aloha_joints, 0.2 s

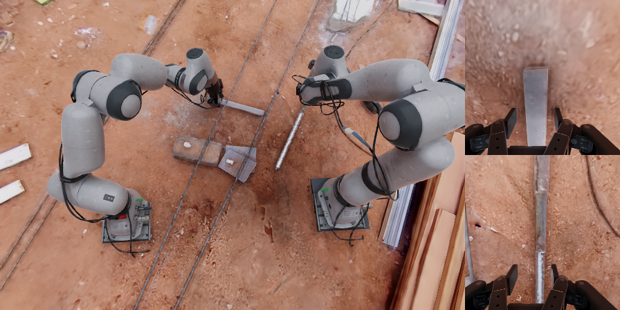R joints 27 1 -13 -149 1 149 41, 425 -367 126, 0 0 -100, -47 -88 0, 52. L joints -19 44 -20 -104 -1 150 -103, 503 42 21, -9 -23 -97, 94 -34 -1, 58. Camera -167 15 1263, 29 -2 -96, -5 -100 0
[-0.324, 0.774, -0.348, -1.812, -0.023, 2.610, -1.790, 0.65, 0.479, 0.012, -0.233, -2.601, 0.010, 2.604, 0.712, 0.58]

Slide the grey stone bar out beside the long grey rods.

[-0.326, 0.779, -0.346, -1.809, -0.024, 2.616, -1.791, 0.65, 0.479, 0.012, -0.233, -2.601, 0.010, 2.604, 0.712, 0.59]
